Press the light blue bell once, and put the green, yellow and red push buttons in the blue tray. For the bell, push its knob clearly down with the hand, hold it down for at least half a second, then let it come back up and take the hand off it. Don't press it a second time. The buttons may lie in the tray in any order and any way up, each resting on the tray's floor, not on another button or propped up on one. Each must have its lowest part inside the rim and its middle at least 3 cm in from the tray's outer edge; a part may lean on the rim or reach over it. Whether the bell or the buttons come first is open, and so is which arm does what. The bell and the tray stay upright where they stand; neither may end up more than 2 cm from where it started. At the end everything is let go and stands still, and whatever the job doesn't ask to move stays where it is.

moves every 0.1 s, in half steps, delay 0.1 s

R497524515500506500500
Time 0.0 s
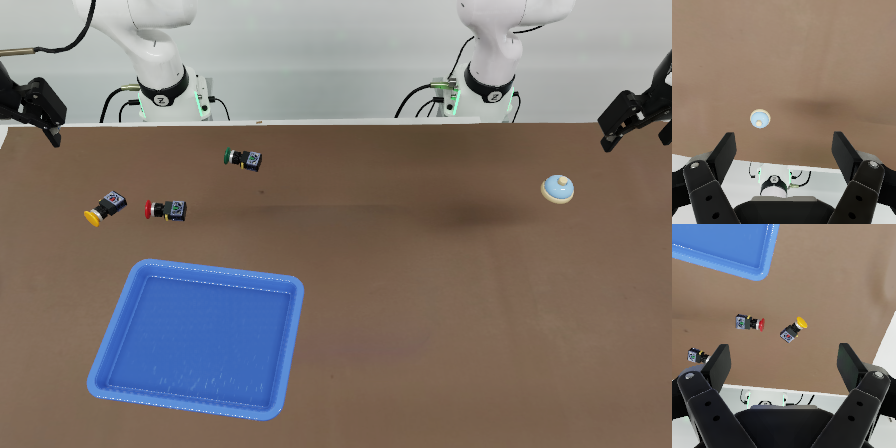C556 R399634372498600503401499486087e400584487 L612642381498600507401499484087e605586493

R495546533500514500500
R491584561497526501500
R487612588496534499500
R484630610493540500500
R483636626493542500500
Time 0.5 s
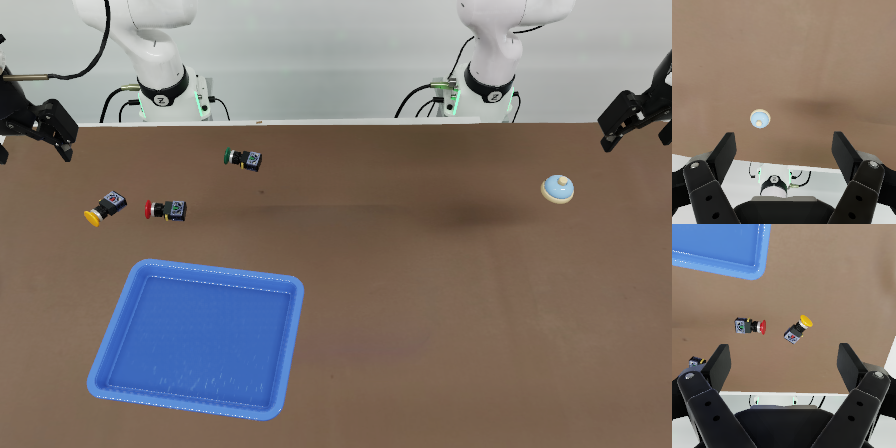C556 R398646376498600505400498497087e399583492 L612642381498600507401499484087e605586493

R483638630493544500500
R483638630491544499500
R484638629491544499500
R484638624491544499500
R486636623491544499500
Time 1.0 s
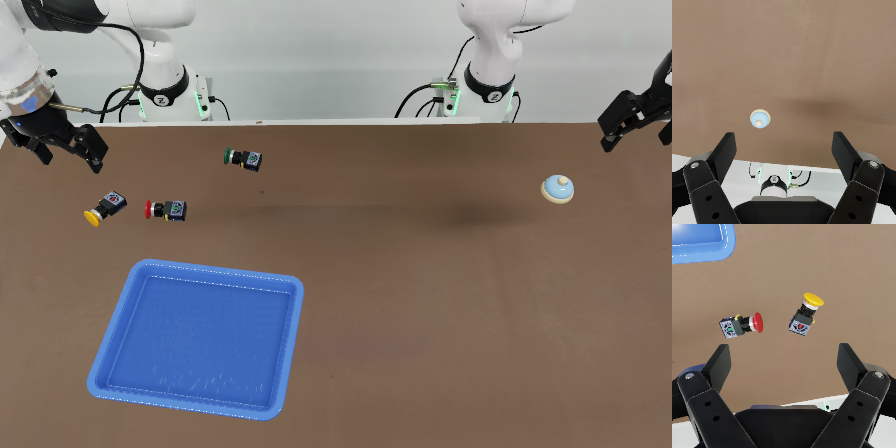C556 R395673396498600504403497523087e399583509 L612642381498600507401499484087e605586493

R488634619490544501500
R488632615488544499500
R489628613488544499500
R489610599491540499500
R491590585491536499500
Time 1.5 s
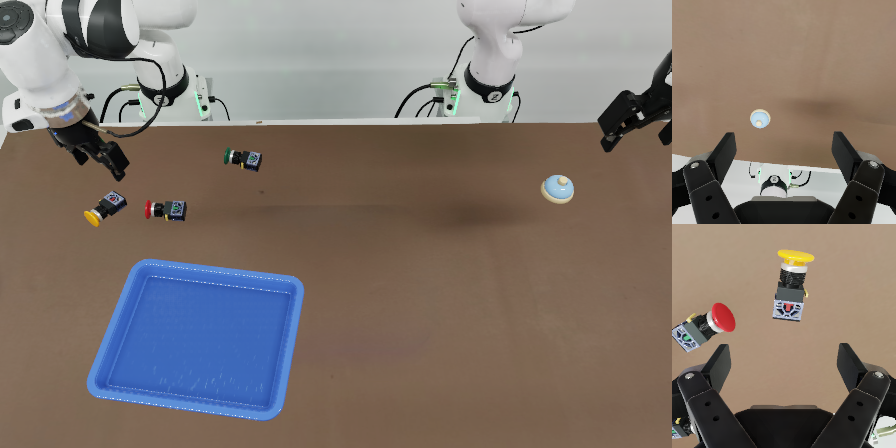C556 R392699415499600503412498547087e400584521 L612642381498600507401499484087e605586493

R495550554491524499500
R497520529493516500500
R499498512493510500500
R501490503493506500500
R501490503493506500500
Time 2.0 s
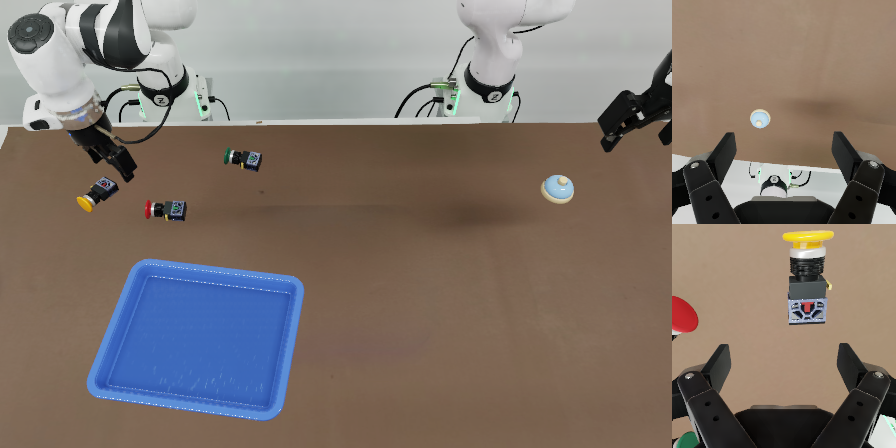C556 R391709424499600502417498556087e401585525 L612642381498600507401499484087e605586493

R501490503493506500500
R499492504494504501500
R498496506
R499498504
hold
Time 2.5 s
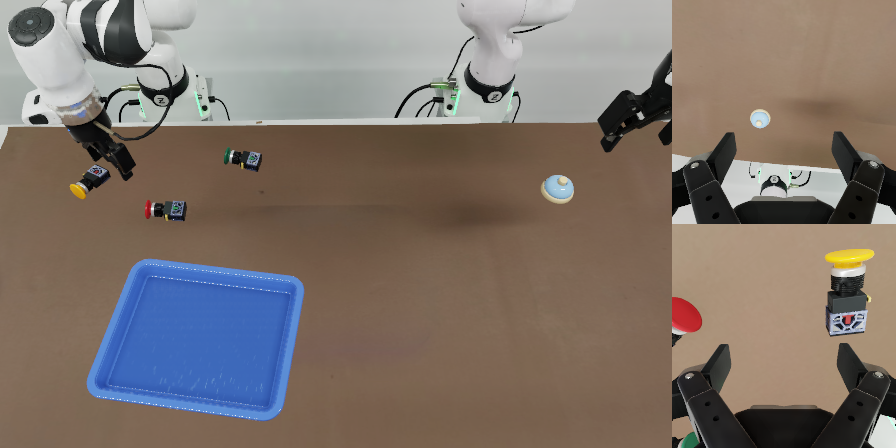C556 R391708424499600499418500558087e402586528 L612642381498600507401499484087e605586493

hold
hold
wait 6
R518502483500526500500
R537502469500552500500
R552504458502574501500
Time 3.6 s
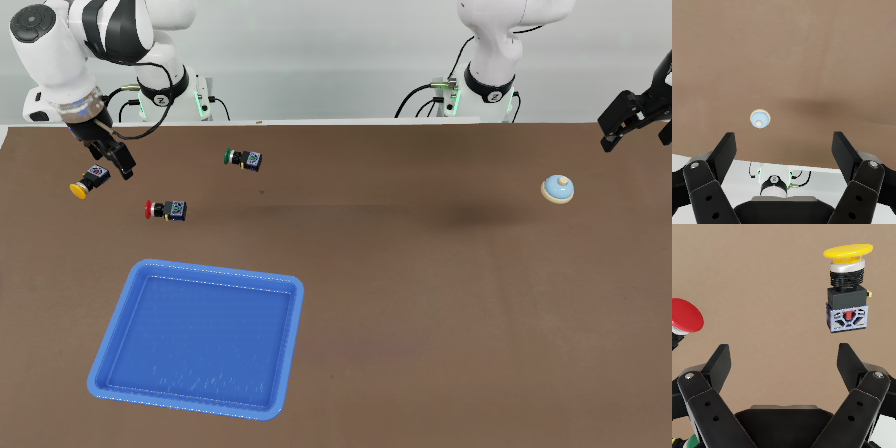C556 R392708424499600498423501563087e403586528 L612642381498600507401499484087e605586493

R558504450504582501500
R559506443506588499500
R557506440504590498500
R557506440504588498500
R556506441504588498500
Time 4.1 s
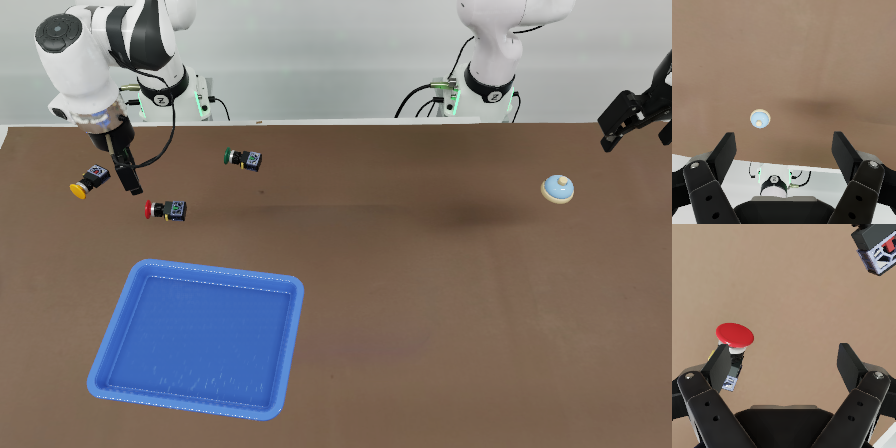C556 R405708416498600498472501596087e407585521 L612642381498600507401499484087e605586493

R539506456504560498500
R521504468504534498500
R506502480501514498500
R499502487501506498500
R499500490
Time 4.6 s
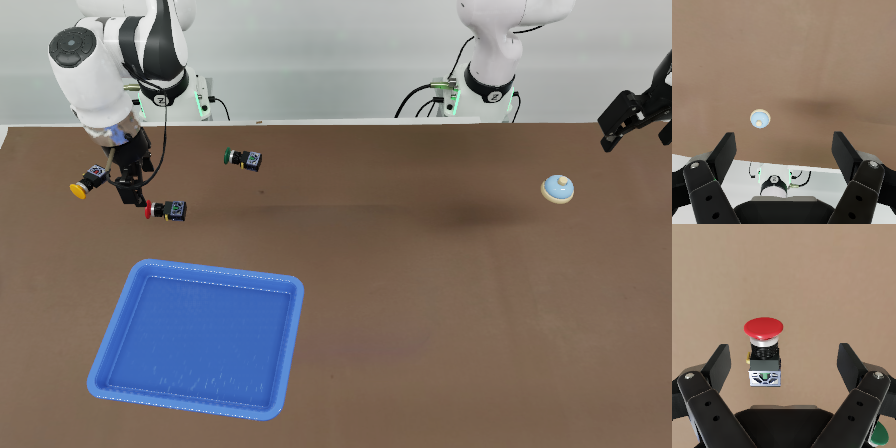C556 R409708412498600500497500600087e408584515 L612642381498600507401499484087e605586493

R501500491
R501500491
R502500494
R502502497
hold
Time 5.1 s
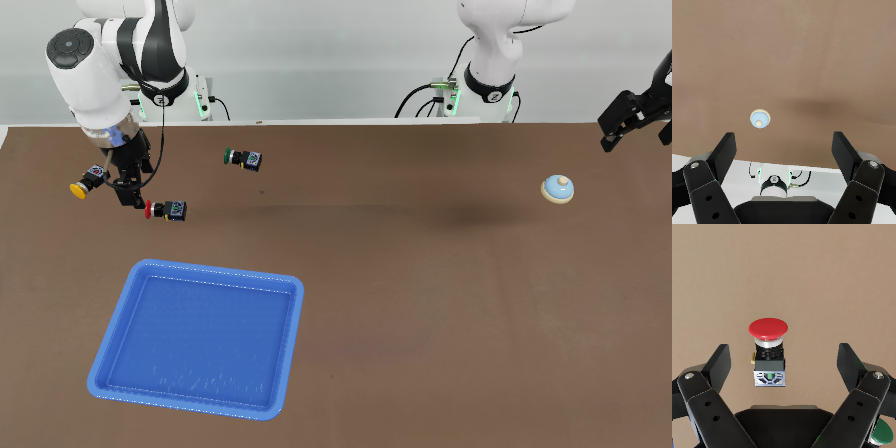C556 R409708411498600500498500600087e408583514 L612642381498600507401499484087e605586493

hold
hold
hold
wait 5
R523498494
R549498487
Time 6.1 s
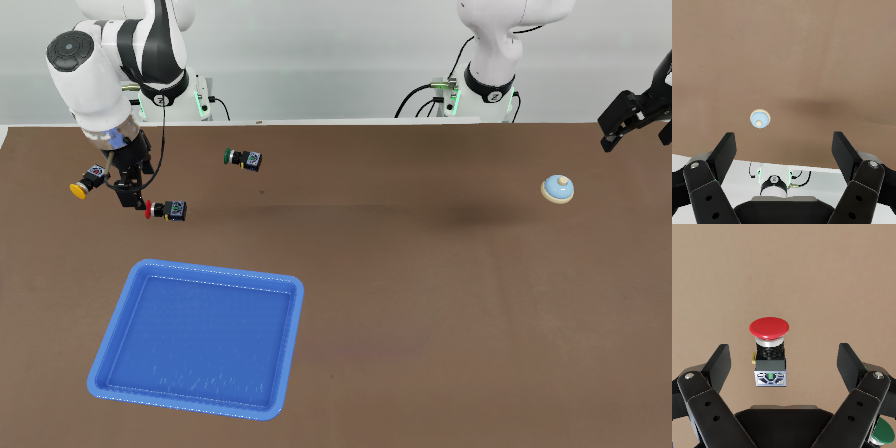C556 R410709410499600500498500600087e408583512 L612642381498600507401499484087e605586493

R570504482
R582514478
R567536482
R548554486
R527560489
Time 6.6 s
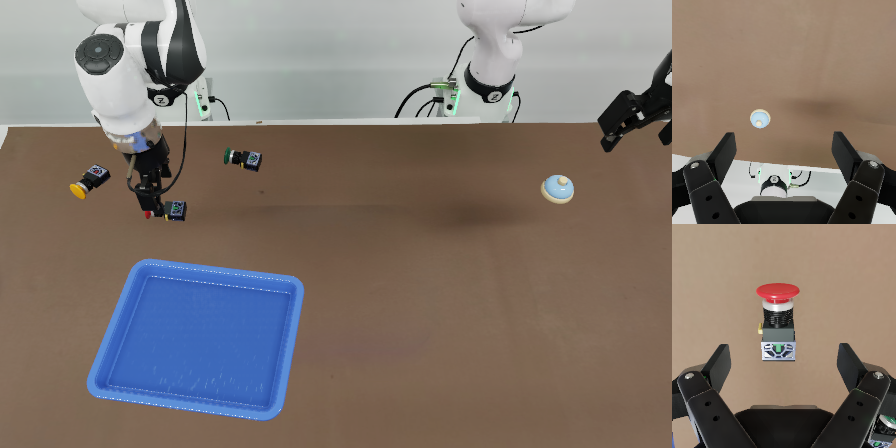C556 R420711408497600500498500600087e409583508 L612642381498600507401499484087e605586493

R514558493
R509550494
R505544496
R504532498
R500520500
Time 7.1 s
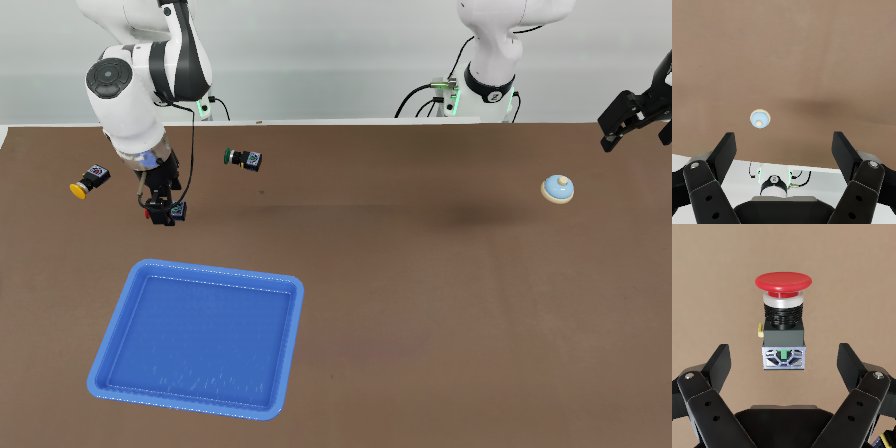C556 R422718407499600501499499600087e408583501 L612642381498600507401499484087e605586493

R499512502
R497508501
R497506501498498503460
R497506501498498503460
R497506501498498503460
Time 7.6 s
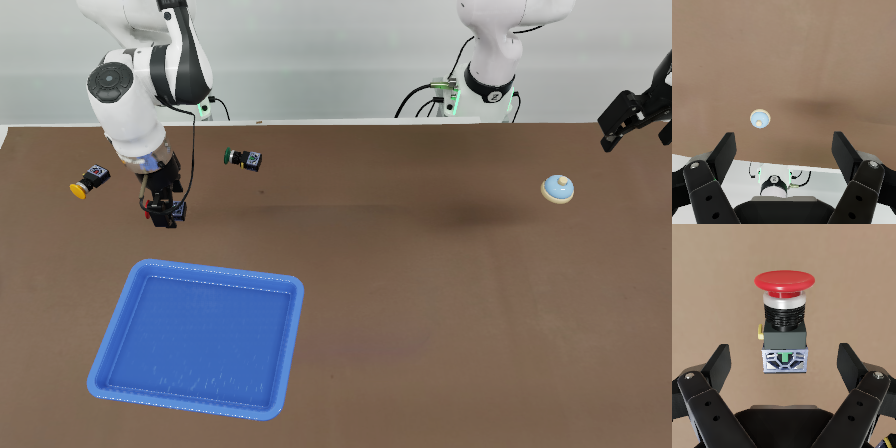C556 R422719407500600501499499600079e408583499 L612642381498600507401499484087e605586493

R499508502499498502460
R501506503499498502460
R502504504500500500460
R502502501500500500462
R501502503500500500463
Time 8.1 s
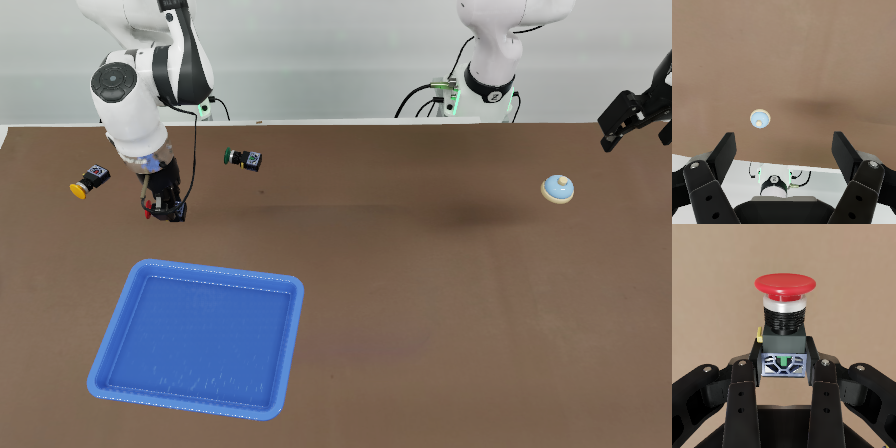C556 R422720407498600500498500600037e407583499 L612642381498600507401499484087e605586493

R499502502500500500463
R499502502500500500463
hold
hold
hold
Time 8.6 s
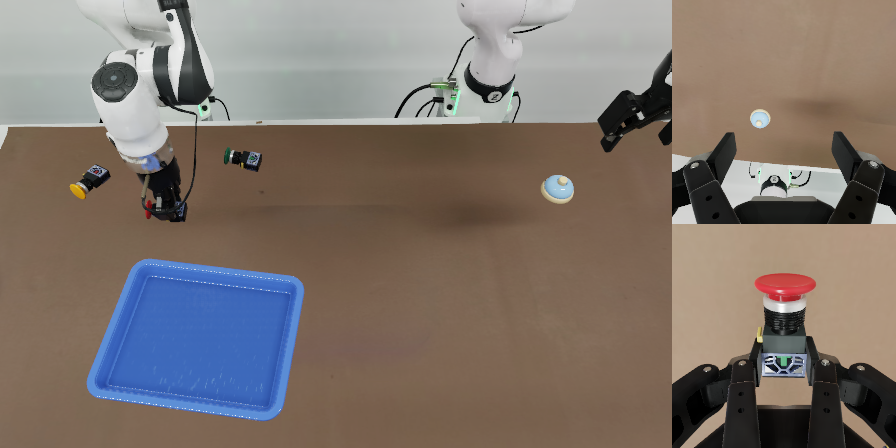C556 R422720407498600500498500600037e407583499 L612642381498600507401499484087e605586493

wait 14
R498470503
R498440503
R503402492
R508368477
R528370430
R543390389
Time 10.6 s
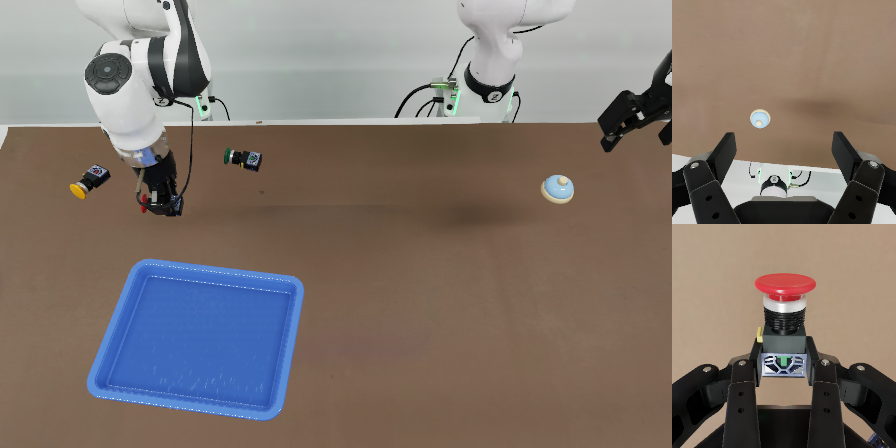C556 R422710405498600501499499600037e407583500 L612642381498600507401499484087e605586493

R556428355
R565460330
R570486311508500496490
R571496300509500494490
R570498294509502494490
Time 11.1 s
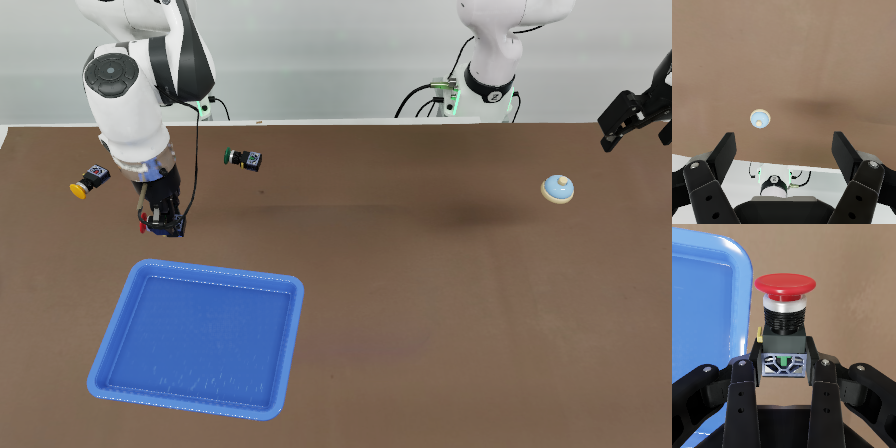C556 R431702382496600497498503600037e406585489 L612642381498600507401499484087e605586493

R568492293507502493490
R570486297506502494490
R573480301505500496490
R564482321
R556486340
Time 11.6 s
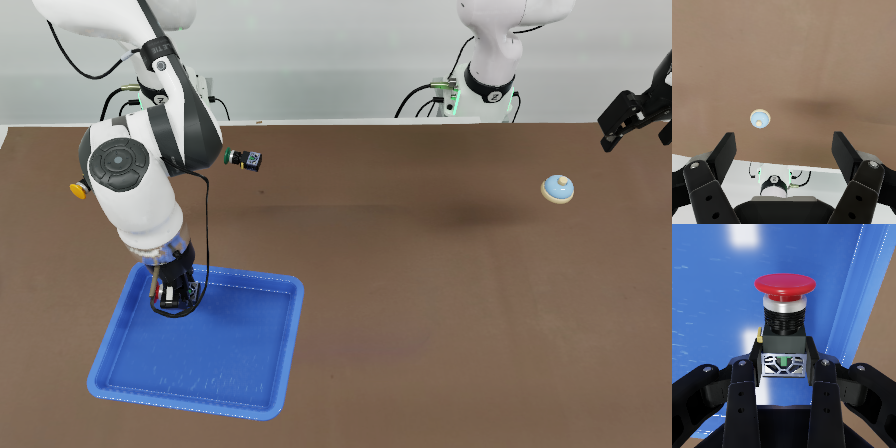C556 R442705349497600499498501600037e403598456 L612642381498600507401499484087e605586493

R539506377
R527522405
R512536438
R504542462
R499530476
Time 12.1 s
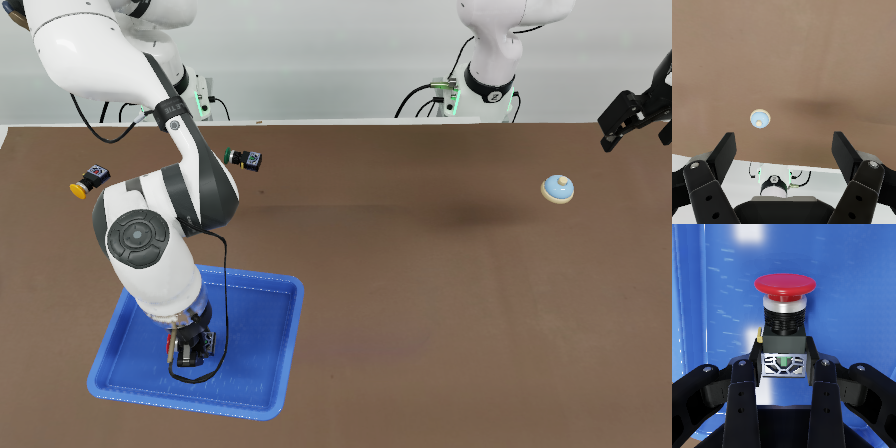C556 R449715332497600501498499600037e407615439 L612642381498600507401499484087e605586493

R500514478
R500502478
R502502479
R502502479
R501502481
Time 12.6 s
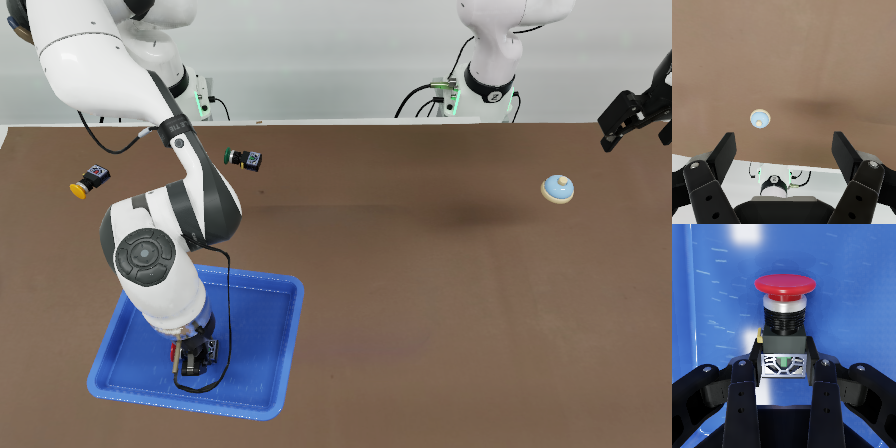C556 R449719332497600501498499600037e407618437 L612642381498600507401499484087e605586493

R501502481
R501502481
R501502481
R501502481
R501502481498502496540
R501502481498502496540
R501502481498502496540
R499500483498502496540
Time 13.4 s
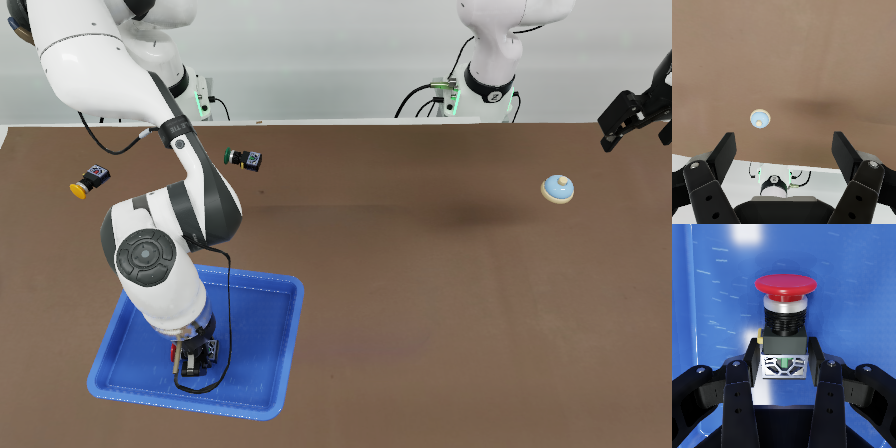C556 R449721331497600501498499600055e408618437 L612642381498600507401499484087e605586493

R500486486499500497532
R500500500500500500520
R500500500500500500508
hold
R502492501
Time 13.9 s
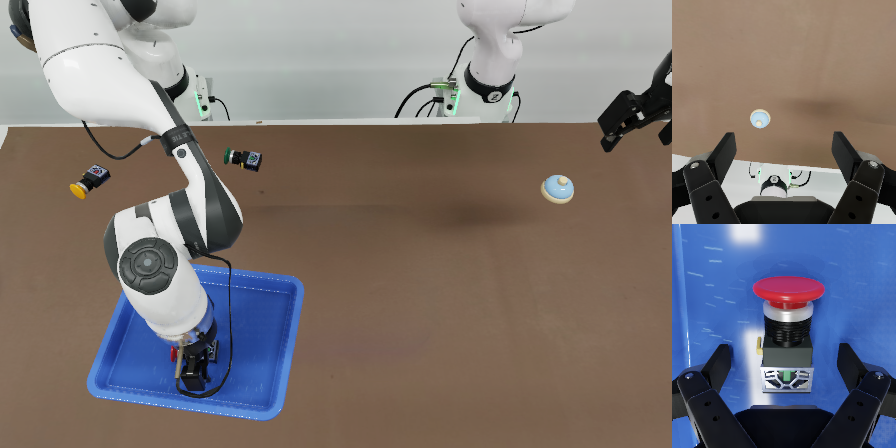C556 R449724331497600501498499600087e408620436 L612642381498600507401499484087e605586493

R499492502
R499492502
R499466502
R499438502
R499408502
R499380504
R499362512
R501356517
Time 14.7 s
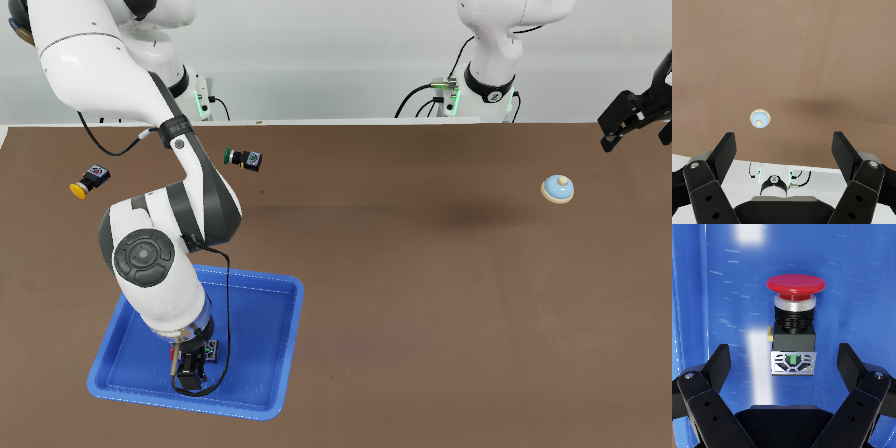C556 R448716329496600500499500600087e408618438 L612642381498600507401499484087e605586493

R503372543
R504390570505500496500
R502428612506502494500
R498458650506504494500
R489482678505508496500
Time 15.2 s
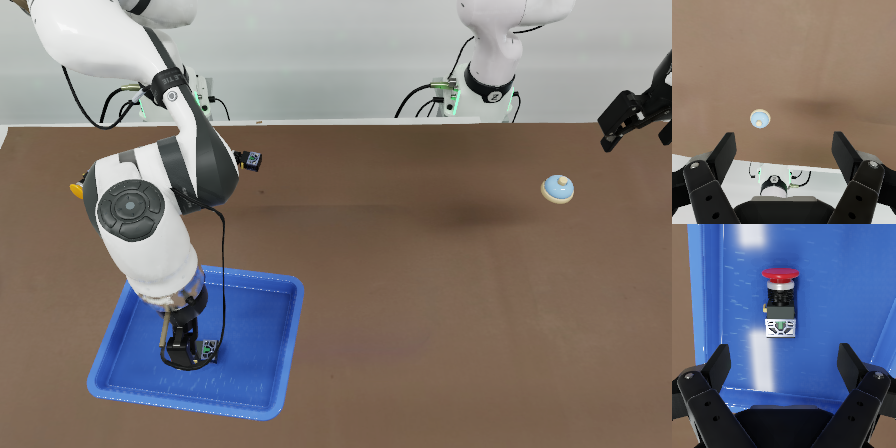C556 R449699335496600500499500600087e408609445 L612642381498600507401499484087e605586493

R482492692502510497500
R478496699502510497500
R475496700499510497500
R474494697499512497500
R475496692499512497500
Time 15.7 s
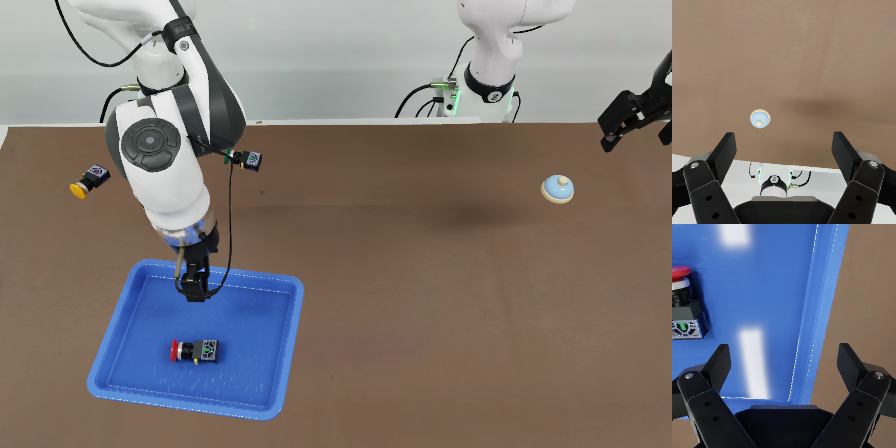C556 R450702363497600502503498600087e407593465 L612642381498600507401499484087e605586493

R474496690497512498500
R475496685497512498500
R474498682497512498500
R476498681496512499500
R479498679496512499500
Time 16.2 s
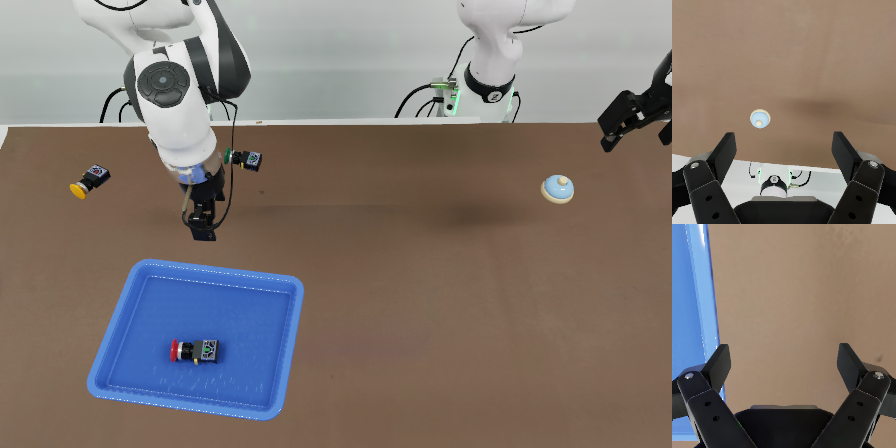C556 R448705396498600504509497600087e407584492 L612642381498600507401499484087e605586493

R481498677494512498500
R482498675494512498500
R478500673491512499500
R479498654491510499500
R479498635491510499500
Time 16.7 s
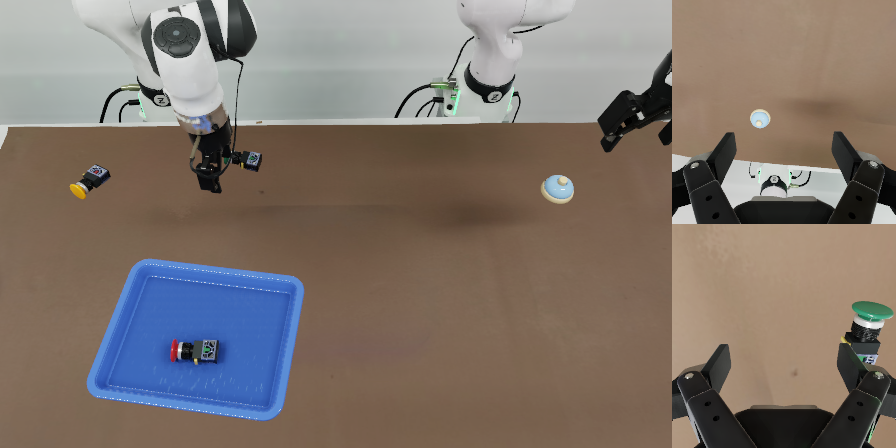C556 R447708423498600505514496599087e406584515 L612642381498600507401499484087e605586493

R481492590491508499500
R483490554494506498500
R488488528497504498500
R495490518
R499492516
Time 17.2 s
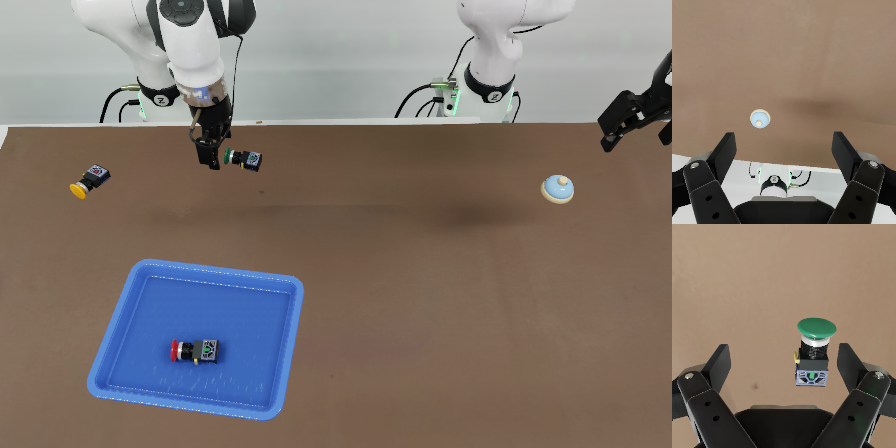C556 R444708435497600500516500599087e402587532 L612642381498600507401499484087e605586493

R500492514
R497492512
R494492508
R494494506
R493496503
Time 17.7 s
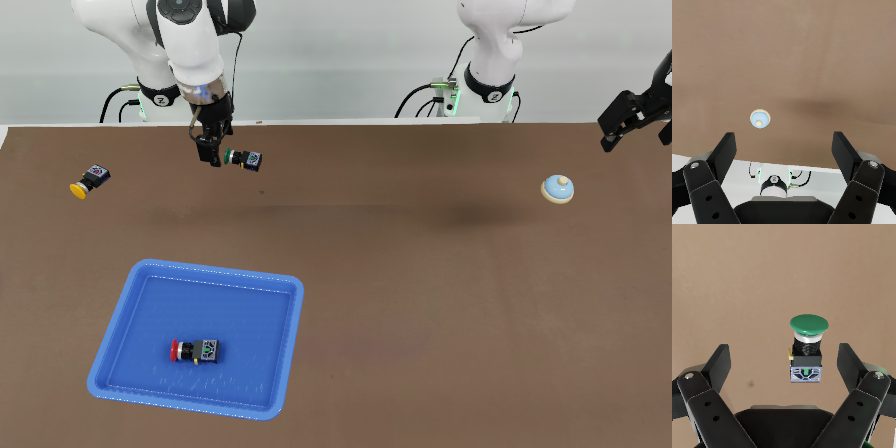C556 R445707437498600501518499598087e402588534 L612642381498600507401499484087e605586493

R494498498
R495500497
R498502496
R501502496
hold
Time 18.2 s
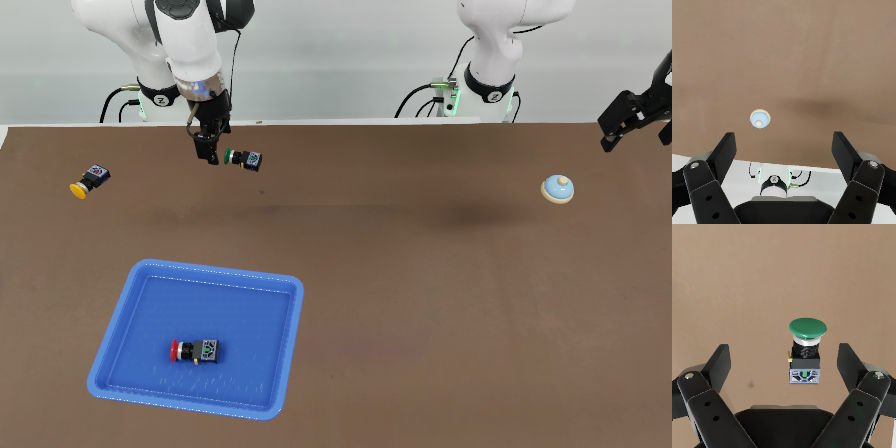C556 R444707437498600500517500598087e402589536 L612642381498600507401499484087e605586493

R504502498
R506502499
R506502499
R506502499
R504502498
R533504505
R562506512
R587512517
R602518520501504498500
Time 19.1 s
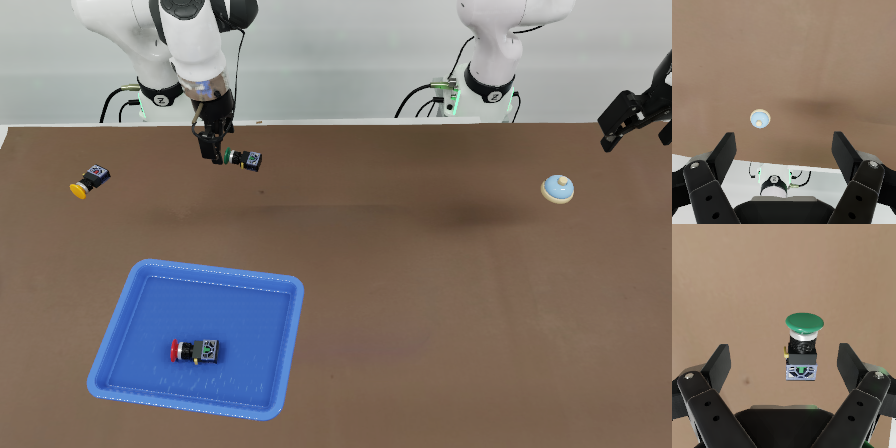C556 R447707438498600501516500599087e403589535 L612642381498600507401499484087e605586493

R584536515
R561552509
R537558503
R523556501
R514550500
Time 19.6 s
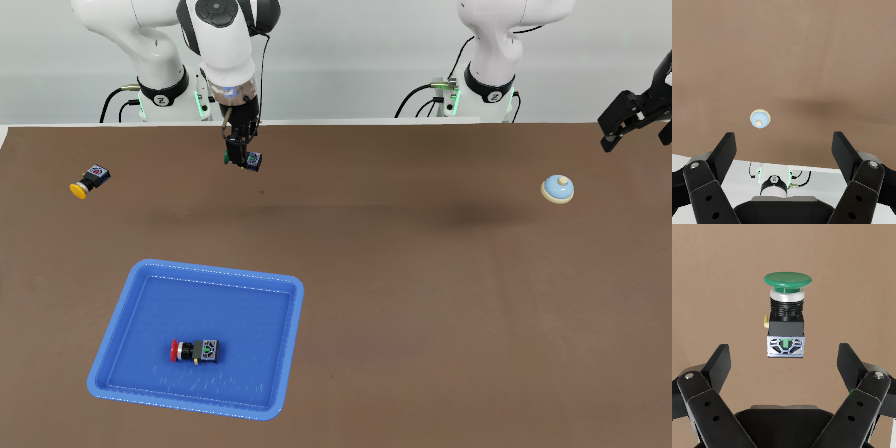C556 R458714441498600501516499599087e407586527 L612642381498600507401499484087e605586493

R510546499
R506532499
R503522499
R501512498497506501500
R499506497494506501500
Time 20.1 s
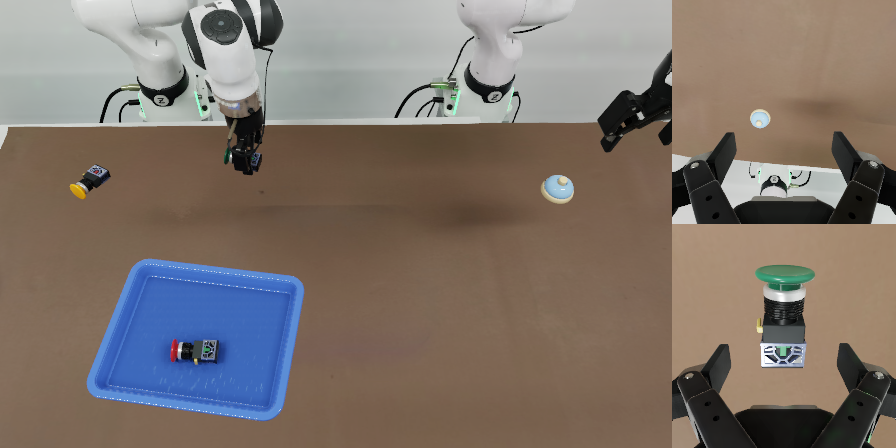C556 R460719441499600503516497599087e408584520 L612642381498600507401499484087e605586493

R499504497494504501460
R501504496494504501460
R498504499497504501460
R498504499497502501460
R498502499499500502460
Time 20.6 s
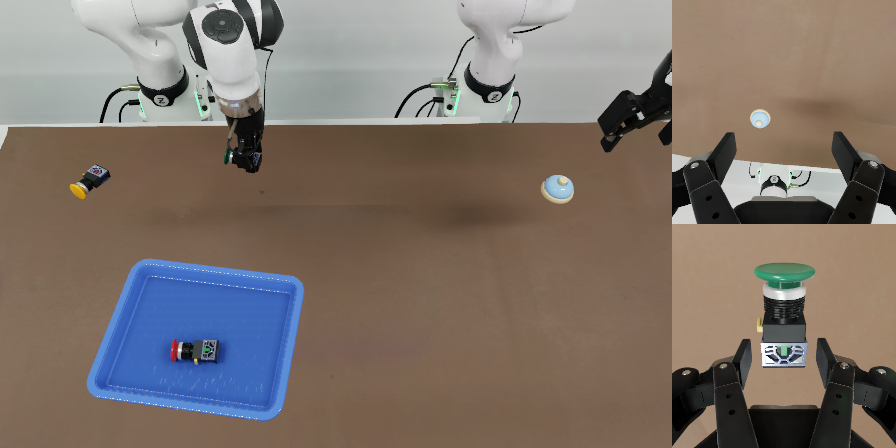C556 R460720441499600502518499598052e408584520 L612642381498600507401499484087e605586493

R500502500499500502460
R500500500499500502462
R500500500499498502463
R500500500499498502463
R500500500500498500463
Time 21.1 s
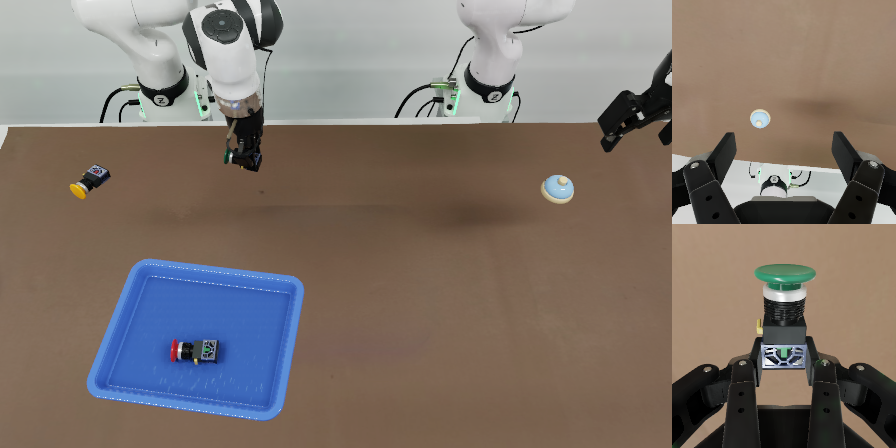C556 R460720441499600501519499598036e408584520 L612642381498600507401499484087e605586493

hold
hold
hold
hold
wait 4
R499476502
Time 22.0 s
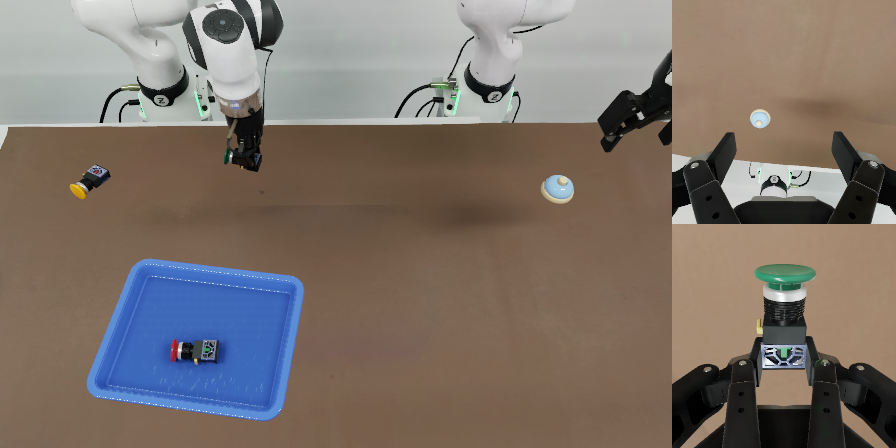C556 R460720441499600501518499598036e408585521 L612642381498600507401499484087e605586493

R500452500
R499418497
R500384493
R503374463
R503380437
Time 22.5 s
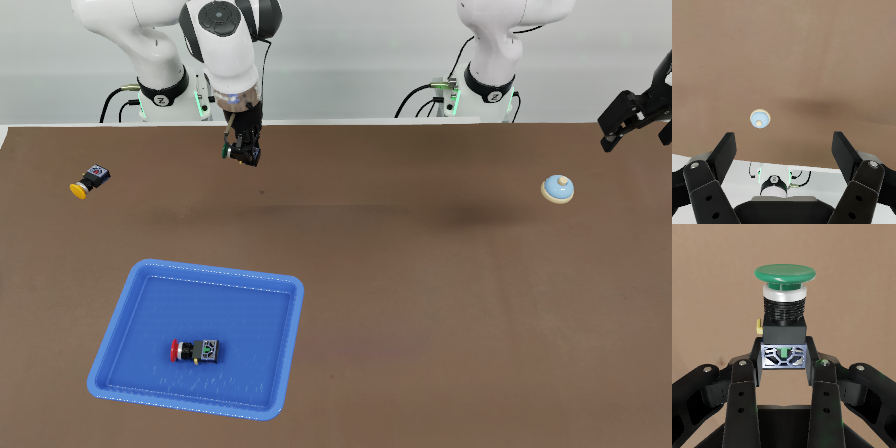C556 R460710439499600502519498598036e407585523 L612642381498600507401499484087e605586493

R506416401
R504450371
R506478350
R514496339509498501490
R524504331510498499490
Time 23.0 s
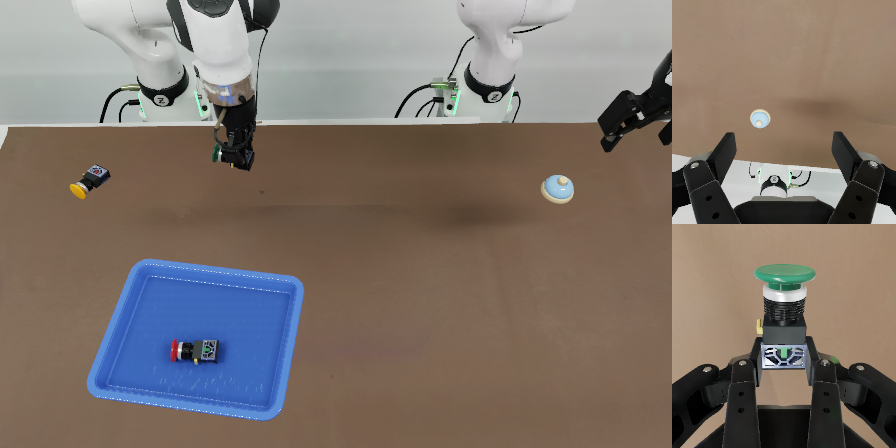C556 R459699419497600497519503598036e408585516 L612642381498600507401499484087e605586493

R531504328509498497490
R535502329508500496490
R535498329506500494490
R534494330505502496490
R530492332505502496490
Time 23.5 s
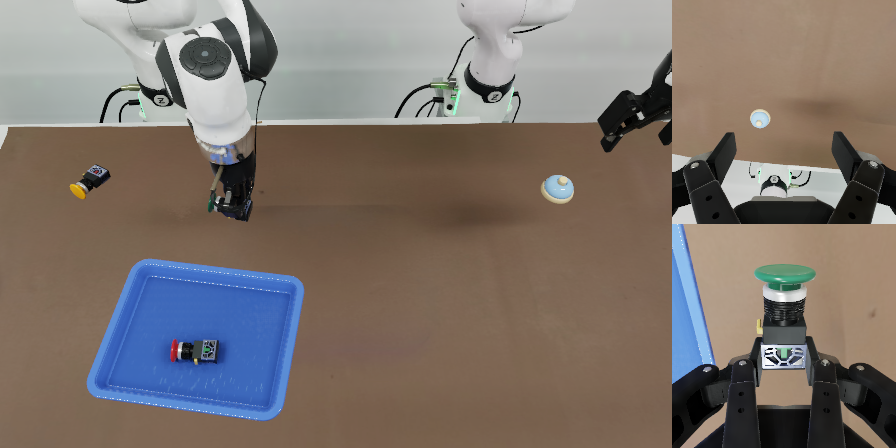C556 R462701389498600498517502599036e409586485 L612642381498600507401499484087e605586493

R525490336507502497490
R522488337507502497490
R519490352507502497490
R521492365506504499490
R520502391
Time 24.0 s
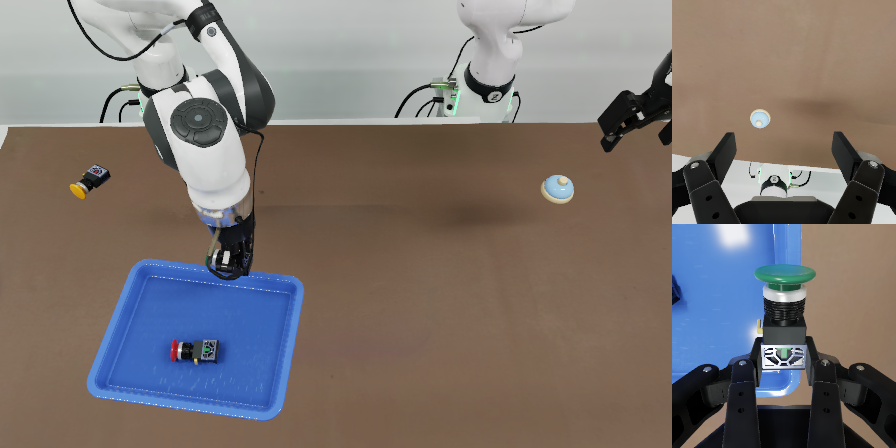C556 R464702364498600499517501599036e409594463 L612642381498600507401499484087e605586493

R520510412
R517522435
R513532448
R509538465
R507542476
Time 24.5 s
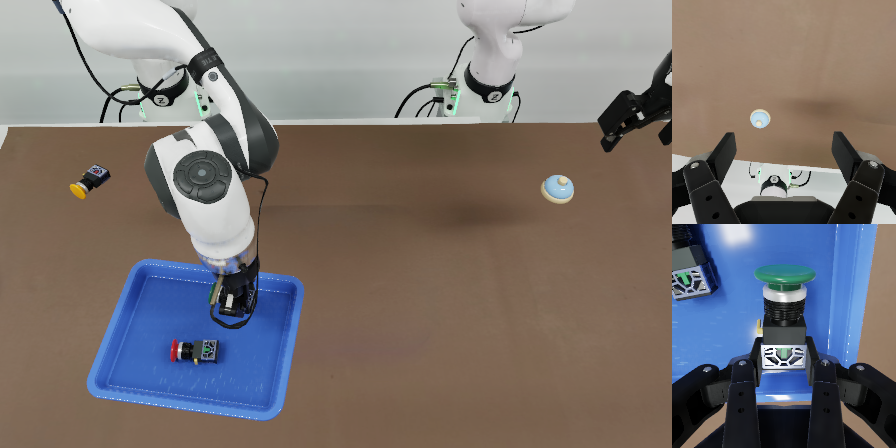C556 R466710350498600501518500598036e410605449 L612642381498600507401499484087e605586493

R506524480
R507504483
R506486484
R506476484
R503474485
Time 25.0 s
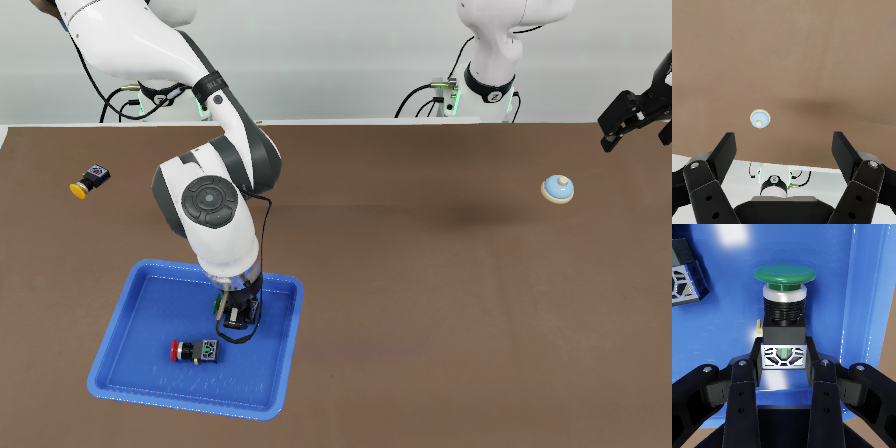C556 R466716349498600502518499598036e411608446 L612642381498600507401499484087e605586493

R502480489
R499488497
R499496504
R500498507
R500500507
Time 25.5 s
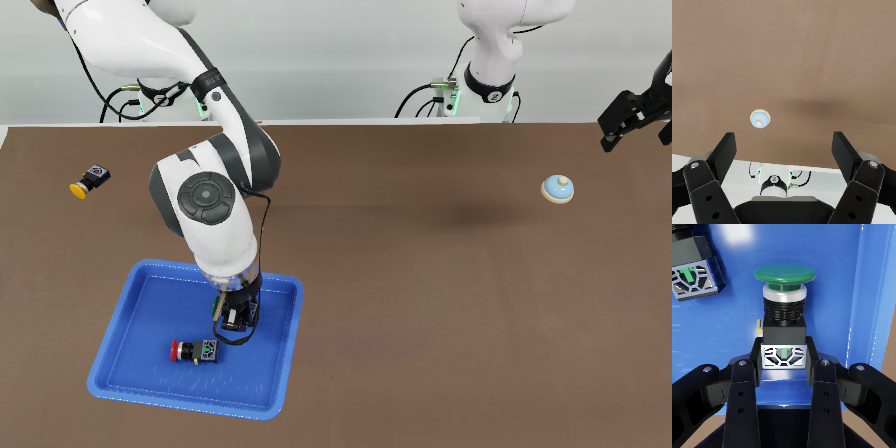C556 R467713347498600500519500598036e411608446 L612642381498600507401499484087e605586493

R501500506
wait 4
R499510502
R499520502
R499530502
R500538500
R498538499
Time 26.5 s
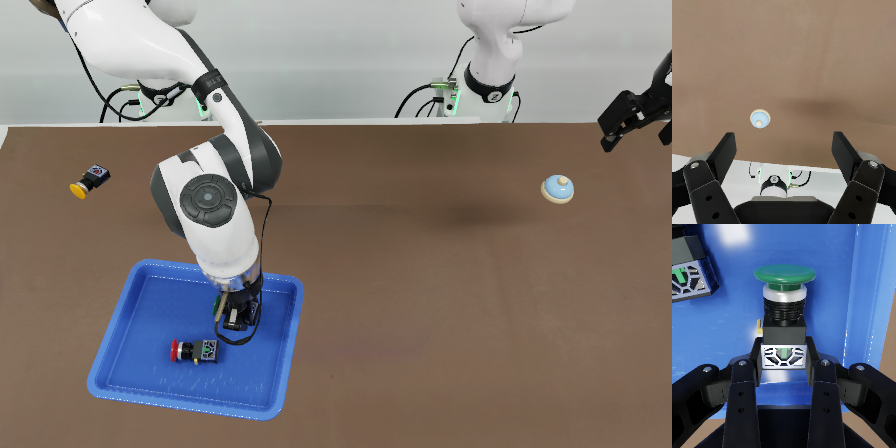C556 R467715348498600502519498598036e411609445 L612642381498600507401499484087e605586493

R501536496
R499526494
R497518493
R497512493
R497508493
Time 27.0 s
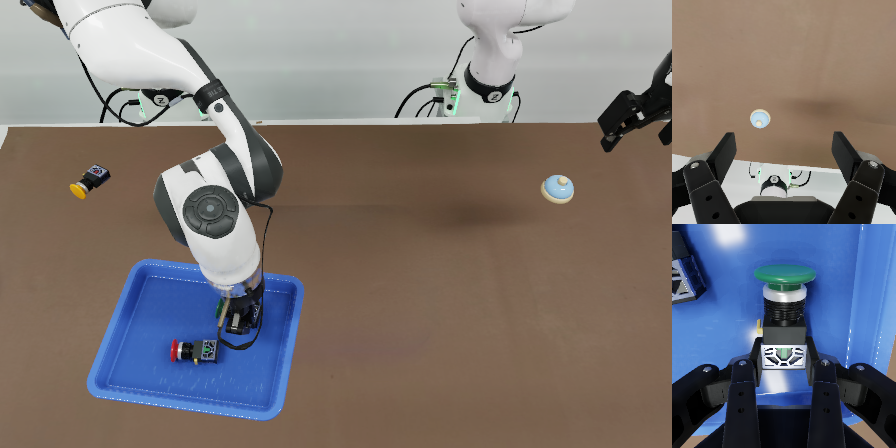C556 R467718349498600503519497598037e411610444 L612642381498600507401499484087e605586493

R497508493496498499540
R496508495496498499540
R497506498497498501540
R497504501497498501540
R499502502499498502532
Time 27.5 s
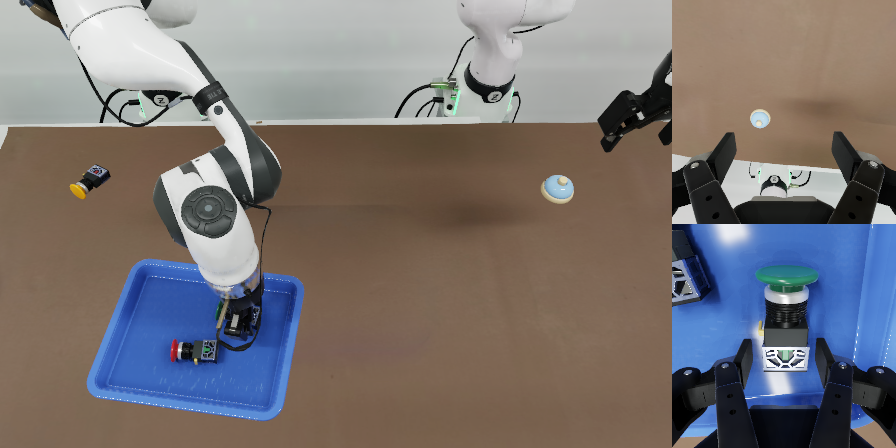C556 R467719347499600501519499598067e411610444 L612642381498600507401499484087e605586493

R499500502500498500520
R499498502500500500508
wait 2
R499496502
R499496502
R499496502
R499496502
R501496503
hold
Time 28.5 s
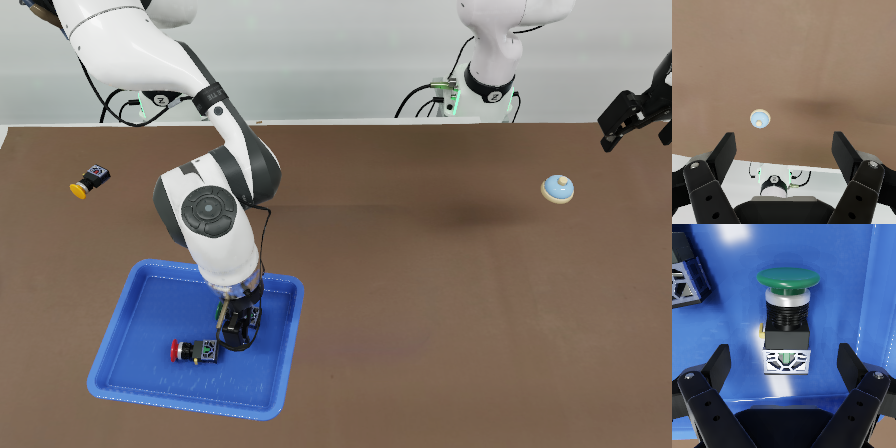C556 R467720347499600501519499598087e411610444 L612642381498600507401499484087e605586493

hold
hold
hold
hold
hold
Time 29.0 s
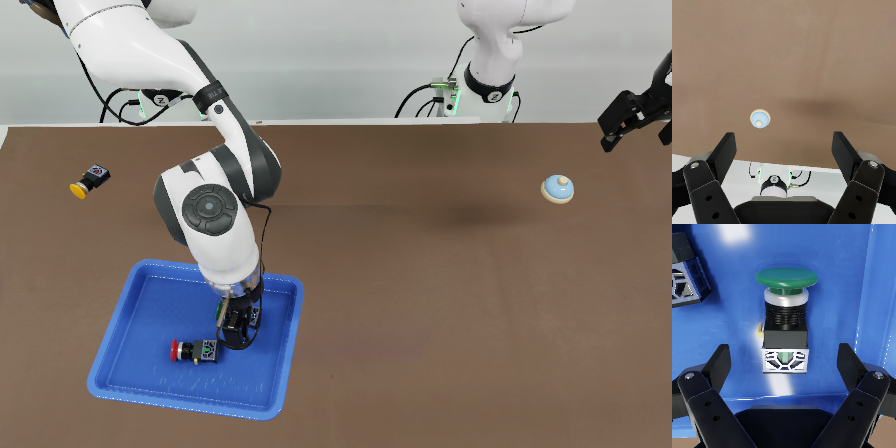C556 R467719348499600501518499598087e411610445 L612642381498600507401499484087e605586493

R500470500
R500440500
R484412516
R469394532
R432416565504486501500
R398448595504472501500
